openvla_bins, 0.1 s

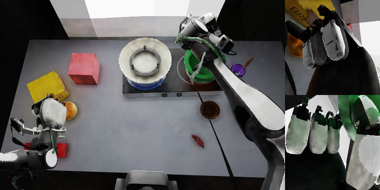R 242 -169 811, -2 54 84, -26 81 -52, 3, tips 44 86 62, 45 57 68, 26 75 5, 39 74 -10, 51 73 -28. L -381 83 819, -53 18 83, 25 -91 35, 0, tips 21 -84 72, 19 -57 73, 18 -73 13, 35 -73 3, 51 -72 -7. Camera 870, -4 -36 -93

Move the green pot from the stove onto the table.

128 128 129 128 128 128 0 128 128 128 128 128 128 128 128 128 128 128 128 128 128 128 128 128 128 128 128 128 0 128 128 128 128 128 128 128 128 128 128 128 128 128 128 128
